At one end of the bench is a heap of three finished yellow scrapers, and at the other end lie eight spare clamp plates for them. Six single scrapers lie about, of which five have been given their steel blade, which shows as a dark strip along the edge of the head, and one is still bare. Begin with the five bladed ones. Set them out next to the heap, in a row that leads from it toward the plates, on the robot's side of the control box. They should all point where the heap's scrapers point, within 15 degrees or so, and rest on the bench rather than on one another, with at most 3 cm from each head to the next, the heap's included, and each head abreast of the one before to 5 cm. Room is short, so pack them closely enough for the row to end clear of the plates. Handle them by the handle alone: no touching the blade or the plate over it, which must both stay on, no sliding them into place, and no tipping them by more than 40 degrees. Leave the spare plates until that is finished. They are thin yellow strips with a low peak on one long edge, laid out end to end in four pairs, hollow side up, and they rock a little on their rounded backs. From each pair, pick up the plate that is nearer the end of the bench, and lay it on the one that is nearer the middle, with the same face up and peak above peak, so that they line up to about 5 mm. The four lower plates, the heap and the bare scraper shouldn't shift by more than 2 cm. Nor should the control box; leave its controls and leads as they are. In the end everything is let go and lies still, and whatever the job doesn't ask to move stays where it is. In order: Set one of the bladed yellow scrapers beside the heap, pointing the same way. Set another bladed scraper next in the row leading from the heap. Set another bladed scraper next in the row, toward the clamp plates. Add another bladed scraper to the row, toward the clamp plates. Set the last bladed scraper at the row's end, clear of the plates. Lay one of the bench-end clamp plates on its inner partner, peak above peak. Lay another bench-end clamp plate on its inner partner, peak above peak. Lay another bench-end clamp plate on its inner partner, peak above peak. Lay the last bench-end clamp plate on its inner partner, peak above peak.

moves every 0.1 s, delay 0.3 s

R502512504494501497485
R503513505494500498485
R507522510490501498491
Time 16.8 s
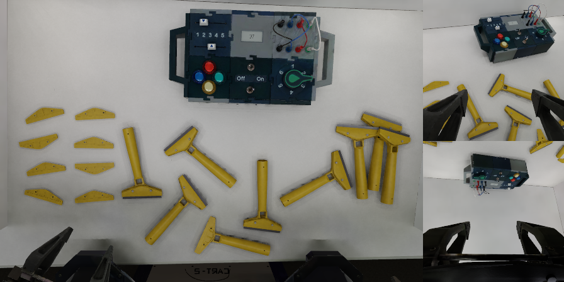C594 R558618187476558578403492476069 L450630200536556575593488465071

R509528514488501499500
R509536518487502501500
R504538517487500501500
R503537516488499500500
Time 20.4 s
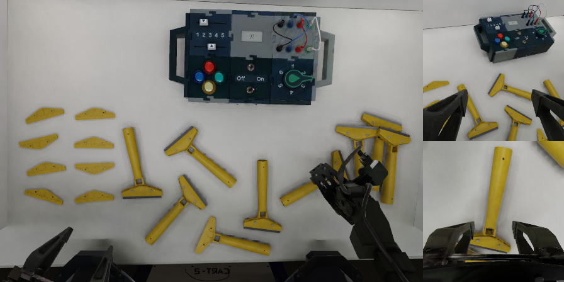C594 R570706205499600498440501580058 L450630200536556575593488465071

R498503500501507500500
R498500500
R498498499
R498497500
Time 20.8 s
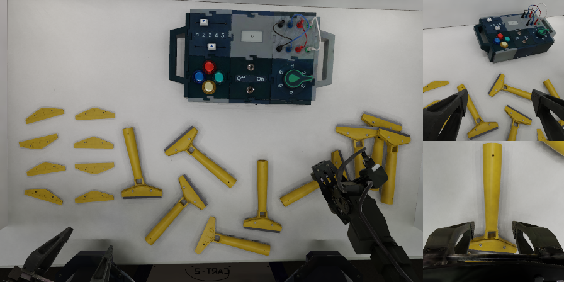C594 R571709205500600498451501587058 L450630200536556575593488465071

R498497500
R499497500
R499497500
R499497500
R499498501
R499498501
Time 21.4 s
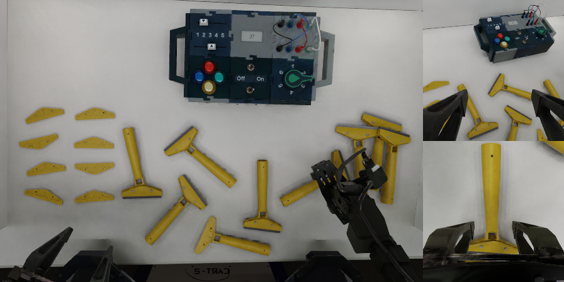C594 R571709205499600498451501587058 L450630200536556575593488465071

hold
hold
hold
hold
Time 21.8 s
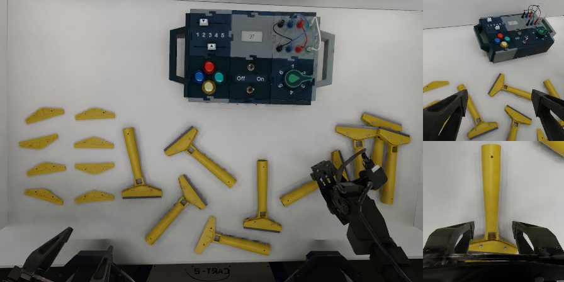C594 R570709205499600499451500587058 L450630200536556575593488465071

R499503500
R499506500
R500508501
R500510499
R500511499
R500510499
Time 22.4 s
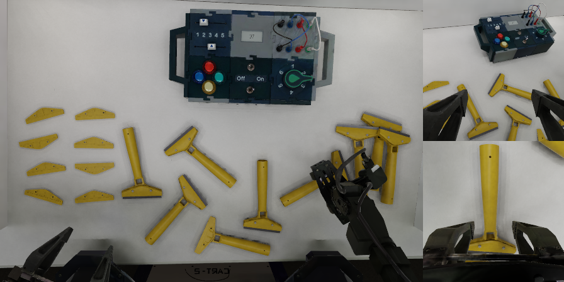C594 R570709206499600500451500587058 L450630200536556575593488465071

R500510499
R501511499
R500511498
R501511499
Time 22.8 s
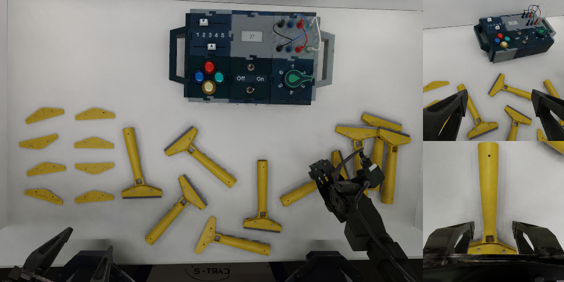C594 R570712206499600500451500587058 L450630200536556575593488465071

R501511498
R501510499
R501508499
R501507499
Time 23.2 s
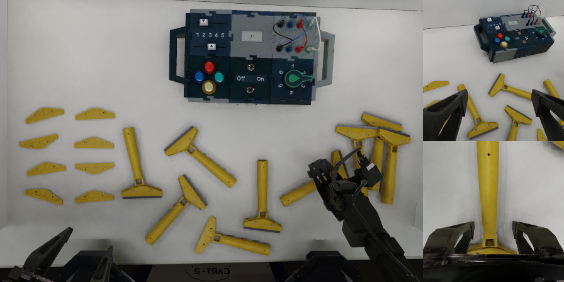C594 R570715206499600500451500587058 L450630200536556575593488465071

R501507499
R501507500
R501507500
R501507500
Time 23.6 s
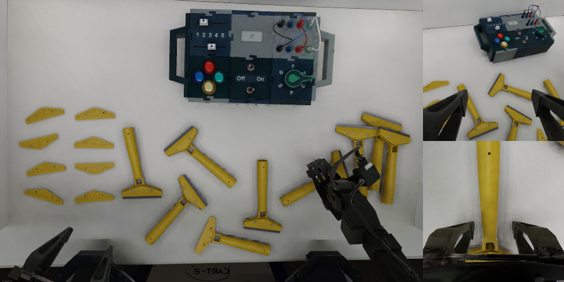C594 R570717206499600500451500587058 L450630200536556575593488465071

R501507499
R501507499
R500500500
hold
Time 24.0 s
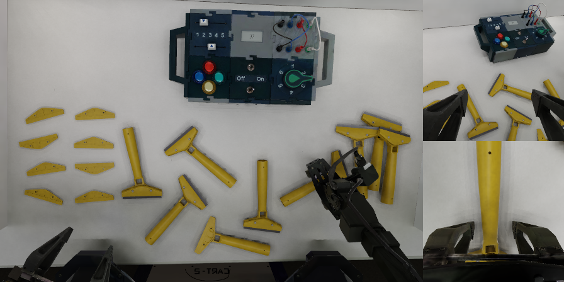C594 R570718206499600500451500587057 L450630200536556575593488465071

R500500500
hold
R500500500500500500460
R500500500501500500460
R500500501501500500469
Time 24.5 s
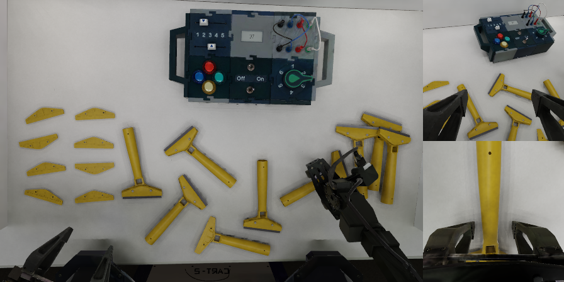C594 R570718205499600499451500587050 L450630200536556575593488465071

R500500501500500500488
R500500501500500500490
R500500499500500500490
R500500501500500500490
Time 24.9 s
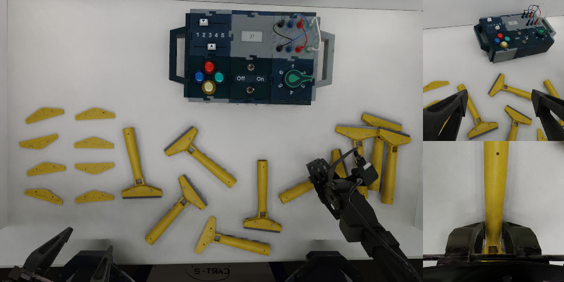C594 R570718205499600500451500587023 L450630200536556575593488465071

R500494501
R500488501
R500479501
R500473500
R500470500
R500471499
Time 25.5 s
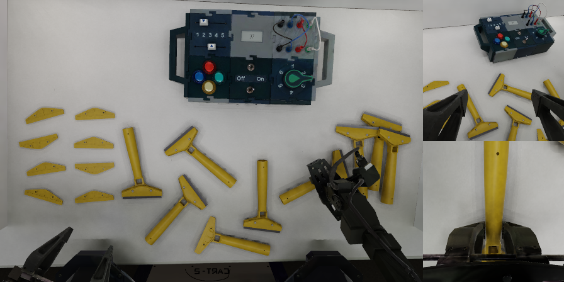C594 R570714205499600499452500588023 L450630200536556575593488465071

R500482499
R500492500
R500497501
R500498502
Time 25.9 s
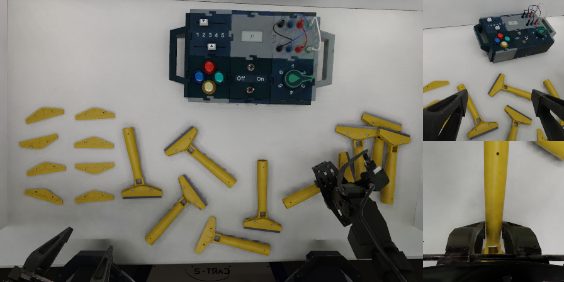C594 R570705205499600499452500588023 L450630200536556575593488465071

R500499502
R499499502
R499499503
R500499503
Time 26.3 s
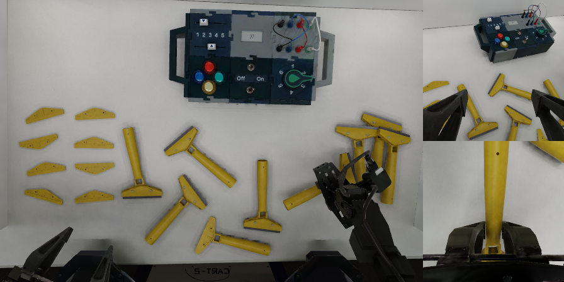C594 R570705205499600499452501588023 L450630200536556575593488465071

R500499503
R500499502
hold
hold
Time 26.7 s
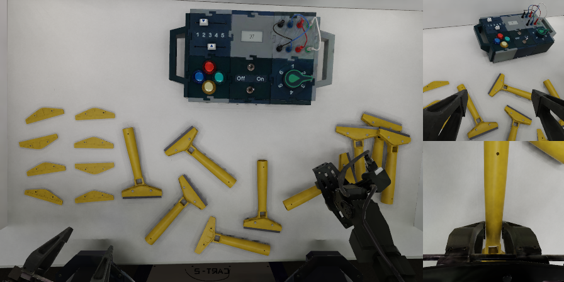C594 R570704205499600499451501587023 L450630200536556575593488465071

hold
R500500501501476500490
R500500500501453500490
R500500500500440500490
R500500500500438500490
R498500512500458500490
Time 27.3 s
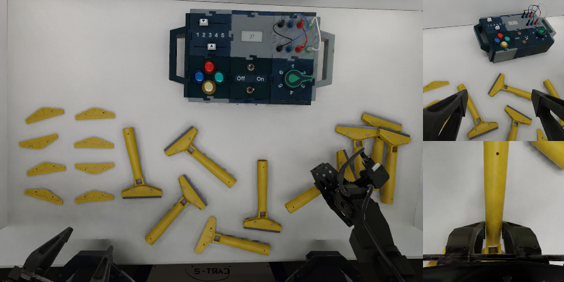C594 R570704205499600499429500570023 L450630200536556575593488465071

R496501525500478500490
R494502533500488500490
R493503536499489500490
R494508534499489500490
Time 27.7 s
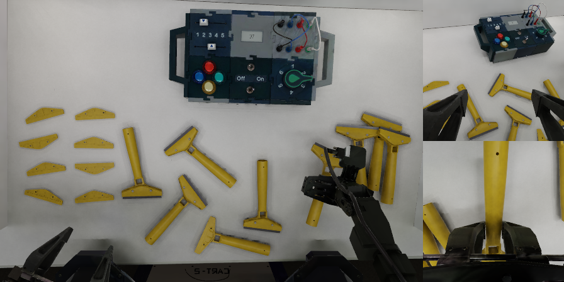C594 R569704210499600500402499520023 L450630200536556575593488465071

R495511531499489500490
R496510519499493500490
R497514510499494500490
R498517506499494500490
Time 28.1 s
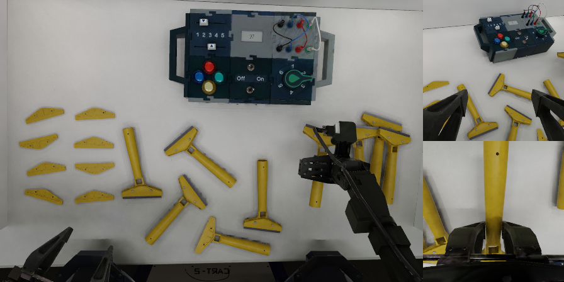C594 R567705222499600500400499505023 L450630200536556575593488465071

R499517505500495500490
R499515504
R499514501
R499512501
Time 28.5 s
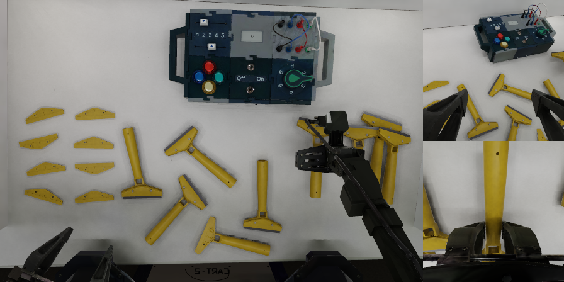C594 R566710225499600499400499499023 L450630200536556575593488465071

R499511500
R500508500
R500508500
R500509499
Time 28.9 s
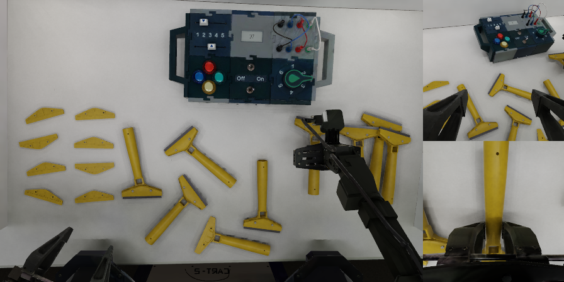C594 R566714225499600499400499498023 L450630200536556575593488465071

R500510499
R500507500
R500505499
R500503500
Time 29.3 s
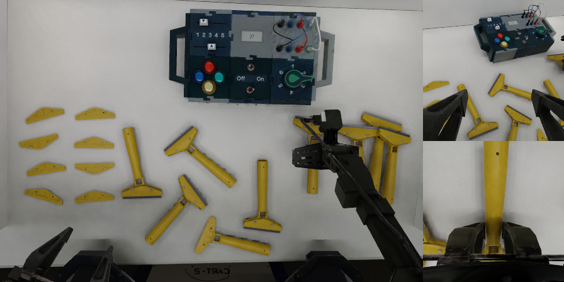C594 R566716225499600499400499498023 L450630200536556575593488465071

R500502500
hold
hold
hold
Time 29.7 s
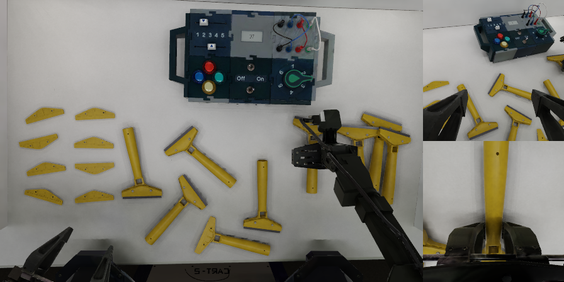C594 R566717226499600499400499498023 L450630200536556575593488465071

R499502500
R498503501
R498502501500500499522
R499501500500500499522
R500501500500501500516
hold
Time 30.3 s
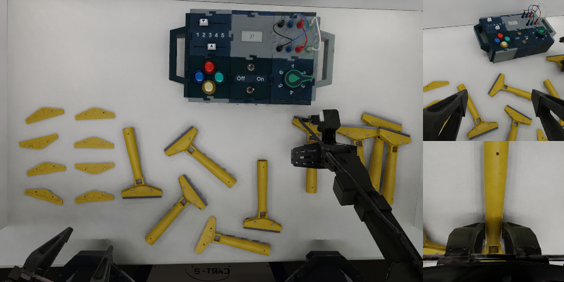C594 R566718226500600499400499497028 L450630200536556575593488465071

hold
hold
hold
R500487500500501500513
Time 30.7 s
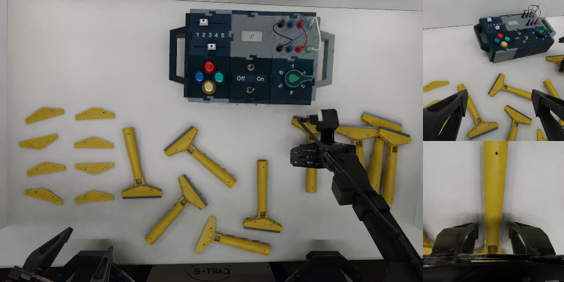C594 R565718226500600499400500497044 L450630200536556575593488465071

R500474500500501500513
R494461494500500500507
R487455488
R477467477
R471481469
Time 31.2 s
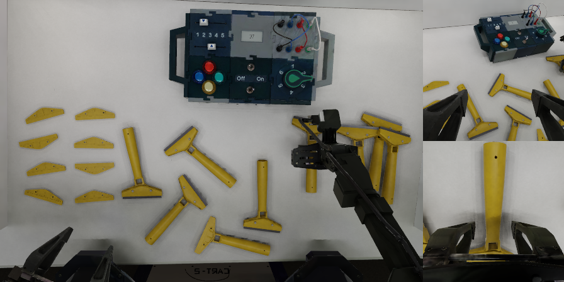C594 R565709225500600499400500498056 L450630200536556575593488465071

R477492473
R477496472
R476498469
R482498476
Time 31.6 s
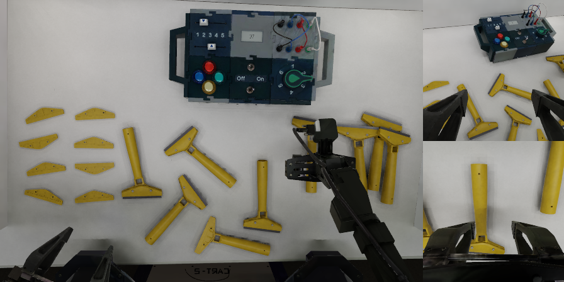C594 R557703219500600499400500497056 L450630200536556575593488465071

R481499477
R480500474
R476500470
R475500470
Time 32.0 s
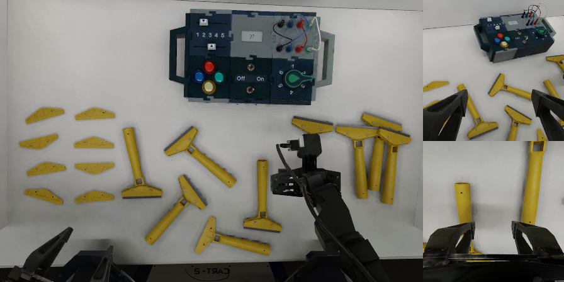C594 R549702210500600499400500498056 L450630200536556575593488465071

R479502472
R481504474
R489503482
R492504484
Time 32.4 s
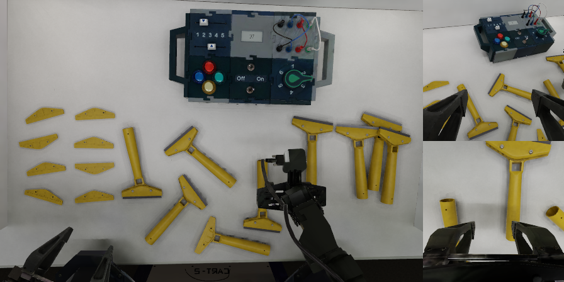C594 R541702202500600499400500498056 L450630200536556575593488465071

R492505485
R493505485
R495507486
R497508488
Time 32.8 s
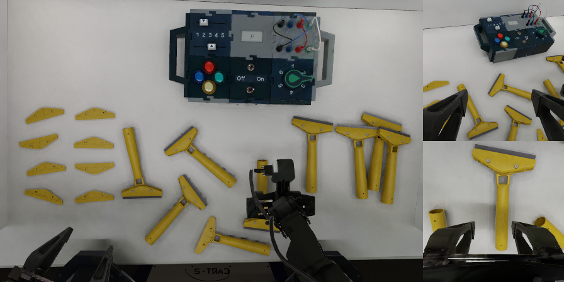C594 R536703198499600500400499498056 L450630200536556575593488465071

R498509487
R500509488
R501510490
R502511491
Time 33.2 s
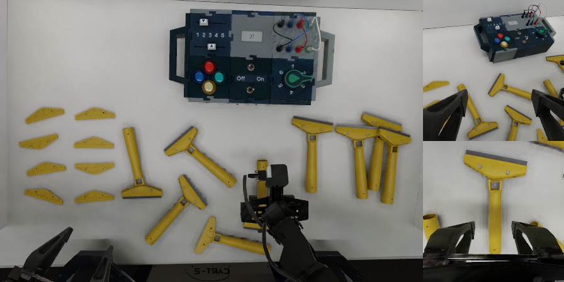C594 R533704196499600501400499498056 L450630200536556575593488465071

R503511490
R503508491
R504505492
R504504493
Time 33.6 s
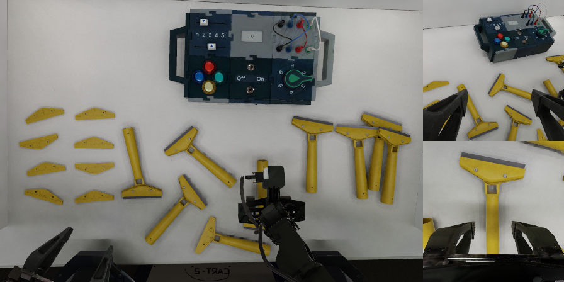C594 R532707195499600500400499498056 L450630200536556575593488465071

R505504493
R505504493
R505503493
R504503495
R502502496
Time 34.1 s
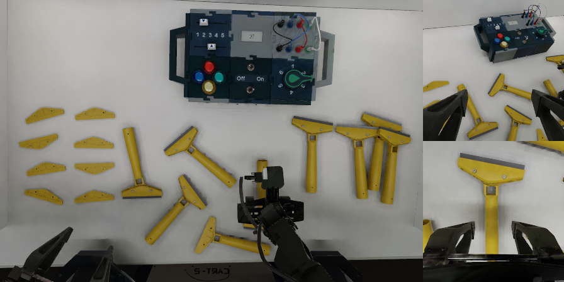C594 R532707194499600500400499498056 L450630200536556575593488465071

R501501498
hold
hold
hold
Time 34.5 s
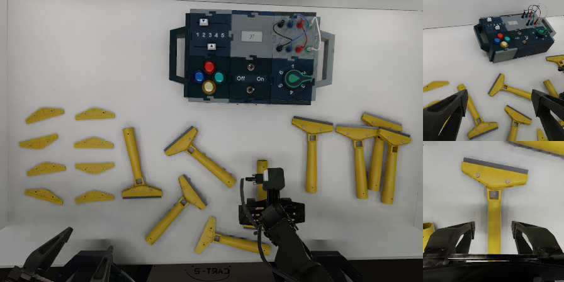C594 R533708193500600499400500498056 L450630200536556575593488465071

R500509500
R500519500
R500522500
R500520500
R500514500
R500510500
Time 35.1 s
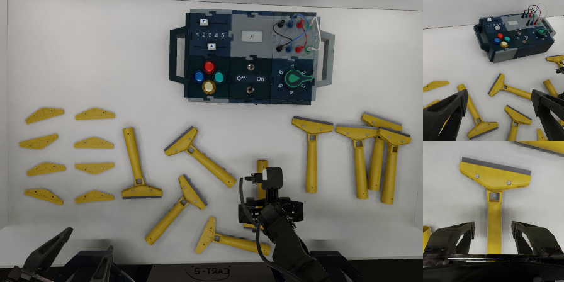C594 R533713193500600499400500497056 L450630200536556575593488465071

R500505500501501500460
R500502501501501500460
R499500500500500500470
R500500500500500500488
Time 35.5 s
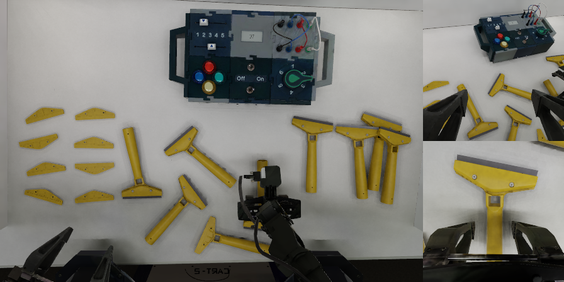C594 R533717193500600499400500498034 L450630200536556575593488465071

R500500499500500500489
R500500499500500500489
R500500500500500500489
R500494500
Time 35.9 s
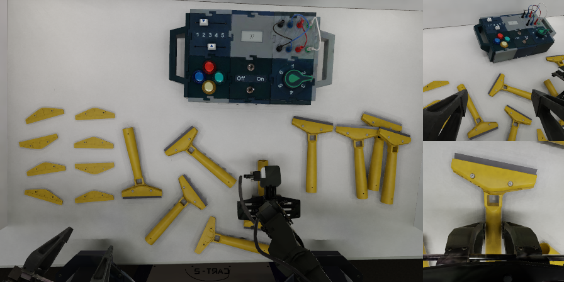C594 R533717193500600500400500498024 L450630200536556575593488465071

R500489500
R499479500
R498472502
R498469502
R499468502
R499479502
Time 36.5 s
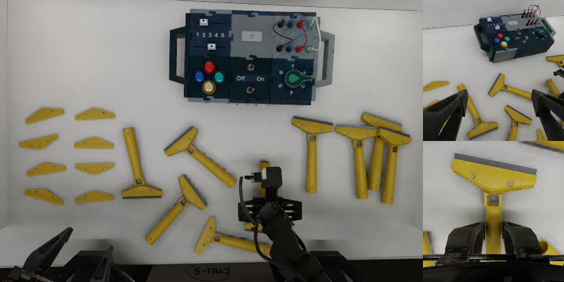C594 R534712193501600499400501499024 L450630200536556575593488465071

R498489502
R498495503
R497495504
R498496504
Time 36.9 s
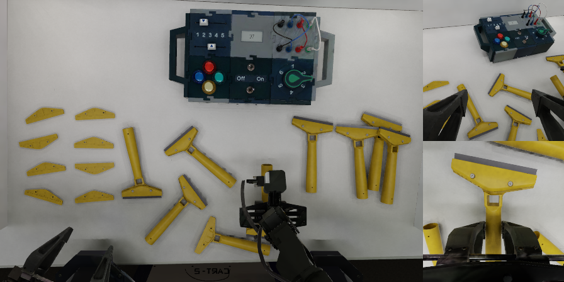C594 R534706192501600498400501499024 L450630200536556575593488465071

R498496504
R498497504
R498498503
R499498503
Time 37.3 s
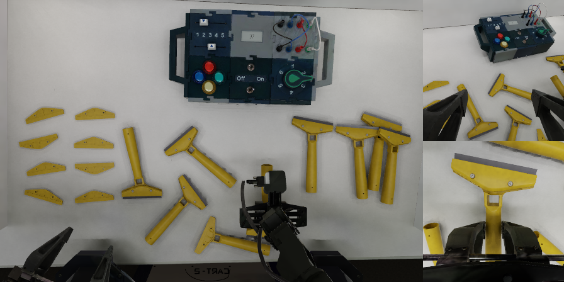C594 R534705192501600498400501498024 L450630200536556575593488465071

R499498503
R499499502
R499499502
hold
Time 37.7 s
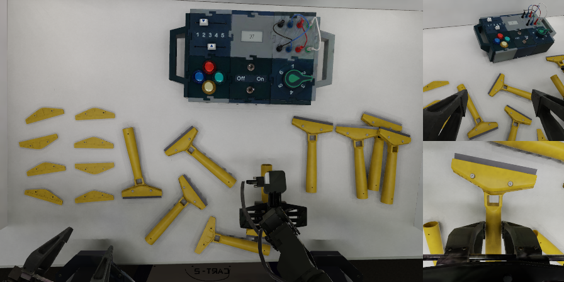C594 R534705192501600499400501498024 L450630200536556575593488465071

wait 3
R500501500500477500490
R500501500500453500490
R500501500500441500490
R500501500500439500490
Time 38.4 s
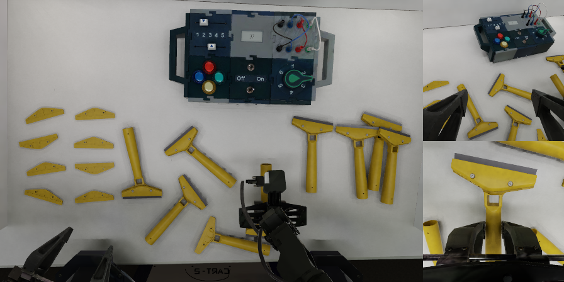C594 R533704193501600499402500479024 L450630200536556575593488465071

R500500500500439500490
R500500500500439500490
R501501500500439500490
R500501500500439500490
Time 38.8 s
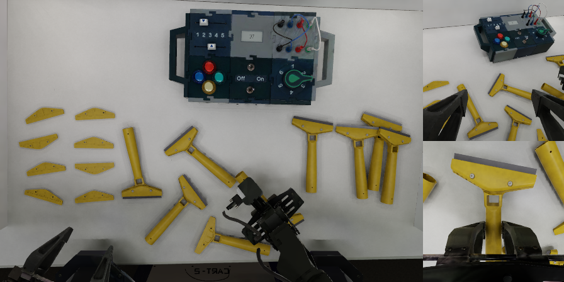C594 R533704192501600499440500420024 L450630200536556575593488465071

R500501500500439500490
R500501500500438500490
R501501500499439500490
R500501500499438500490
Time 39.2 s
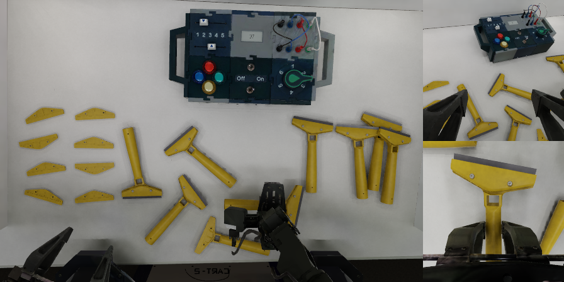C594 R533704192501600500527499404024 L450630200536556575593488465071

R502500512500456499490
R504501524500474499490
R507502534499483499490
R508503538498485499490
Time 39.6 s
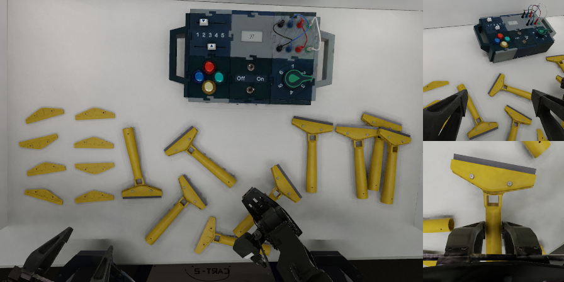C594 R533704194500600501581500441024 L450630200536556575593488465071

R506503527498490499490
R505504525498490499490
R505504529498487499490
R506505534499484500490
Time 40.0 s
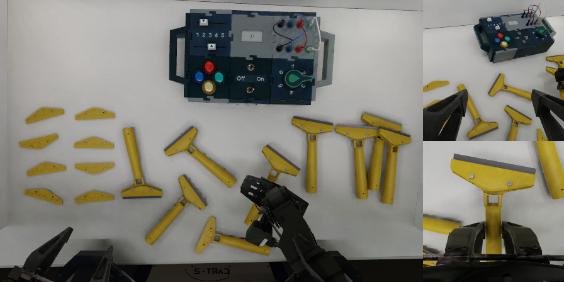C594 R535703207500600501591500458024 L450630200536556575593488465071

R507507533499484500490
R506510530499484500490
R504511526498485499490
R503509515498491499490
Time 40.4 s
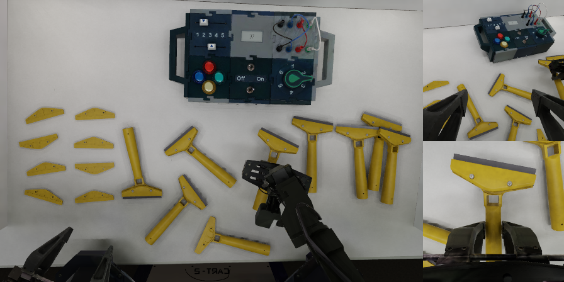C594 R536705220500600501598500480024 L450630200536556575593488465071

R502513509499492499490
R502517505499491500490
R502516503499493500490
R502514501499497500490
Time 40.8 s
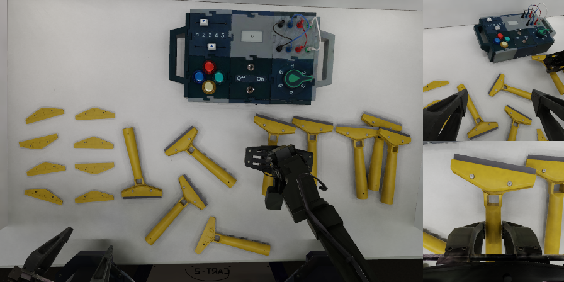C594 R537707225500600500600500492024 L450630200536556575593488465071

R501513499
R501512499
R501511498
R501511498
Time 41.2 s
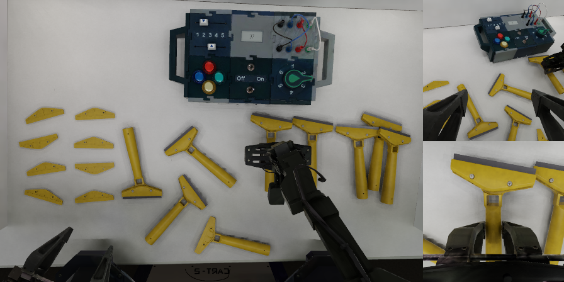C594 R537712227500600500600500499024 L450630200536556575593488465071

R501511499
R501510498
R501507498
R501504498
